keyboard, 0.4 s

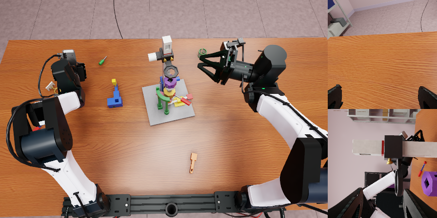R 122 493 355, -96 1 28, 2 100 2, 39. L -401 682 475, -43 37 82, 89 32 32, 74. Camera 795, 1 93 38, 100 -1 0

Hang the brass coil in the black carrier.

R> x1 L> a40 f30 s39 i9 q26 l9
